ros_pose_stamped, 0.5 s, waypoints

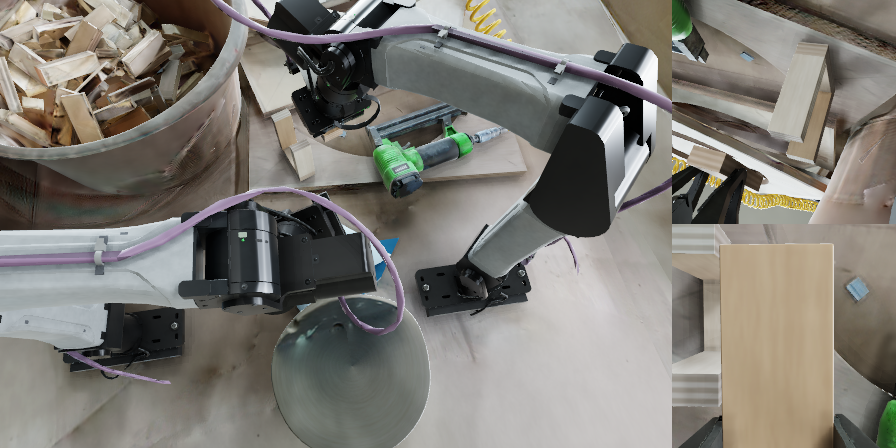R 282 -82 187, 35 12 -93, 36 -93 1, 35. L 101 -26 213, 67 -16 -73, -12 94 -32, 69. Camera -99 -48 697, 35 -5 -94, -15 -99 0
right_pose: {position: {x: 0.2818, y: -0.0822, z: 0.1869}, orientation: {x: -0.966, y: -0.180, z: -0.184, w: 0.027}}
right_gripper: {position: 0.0345}
left_pose: {position: {x: 0.1011, y: -0.0255, z: 0.2132}, orientation: {x: -0.113, y: 0.922, z: -0.131, w: 0.346}}
left_gripper: {position: 0.0687}

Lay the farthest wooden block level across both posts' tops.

right_pose: {position: {x: 0.2879, y: -0.0814, z: 0.1924}, orientation: {x: -0.965, y: -0.172, z: -0.198, w: 0.028}}
right_gripper: {position: 0.0221}
left_gripper: {position: 0.0694}
